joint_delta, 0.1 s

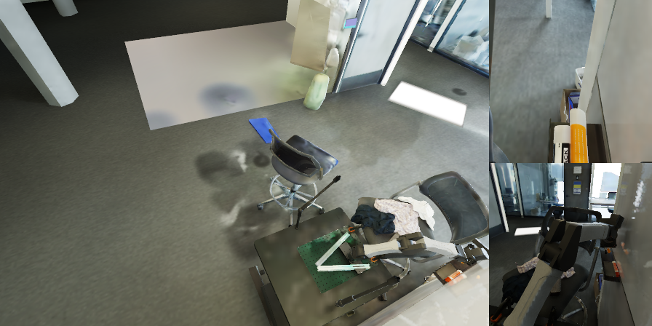R joints -34 131 120 -22 -26 -21, 543 -300 195, 87 -6 -49, -3 -100 8, 29. Camera -874 -213 1658, 26 59 -76, 91 -41 0

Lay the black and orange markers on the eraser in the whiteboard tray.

R495481479507496496494
